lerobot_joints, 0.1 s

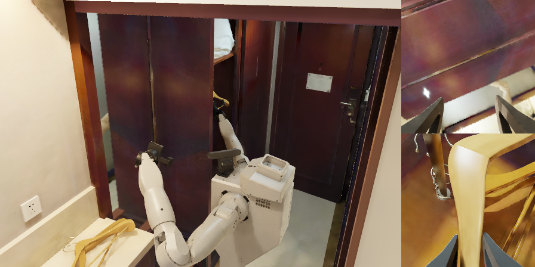R joints -38 -50 -22 81 -88 -12 -30, 620 -822 333, 79 -57 24, -13 -53 -84, 25. L joints 5 101 36 -117 32 -40 38, 389 198 421, 32 -92 -24, 23 32 -92, 54. Torso joints -310. Base. Head -43 18. Camera -534 1448 1196, 43 -81 -40, -88 -47 0
{"right_j1.pos": -38.5, "right_j2.pos": -50.4, "right_j3.pos": -21.7, "right_j4.pos": 81.5, "right_j5.pos": -88.2, "right_j6.pos": -12.2, "right_j7.pos": -30.4, "right_grip.pos": 28, "left_j1.pos": 5.2, "left_j2.pos": 100.9, "left_j3.pos": 36.2, "left_j4.pos": -117.3, "left_j5.pos": 32.5, "left_j6.pos": -40.0, "left_j7.pos": 38.2, "left_grip.pos": 60, "t1.pos": -310.0, "forward.pos": 0.0, "left.pos": 0.0, "turn_left.pos": 0.0, "pan.pos": -43.2, "tilt.pos": 17.9}

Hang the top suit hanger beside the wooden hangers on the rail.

{"right_j1.pos": -39.3, "right_j2.pos": -49.6, "right_j3.pos": -21.1, "right_j4.pos": 80.1, "right_j5.pos": -88.1, "right_j6.pos": -10.8, "right_j7.pos": -26.3, "right_grip.pos": 0, "left_j1.pos": 5.2, "left_j2.pos": 100.9, "left_j3.pos": 36.2, "left_j4.pos": -117.3, "left_j5.pos": 32.5, "left_j6.pos": -40.0, "left_j7.pos": 38.2, "left_grip.pos": 61, "t1.pos": -310.0, "forward.pos": -0.1, "left.pos": 0.0, "turn_left.pos": 0.0, "pan.pos": -43.2, "tilt.pos": 17.9}
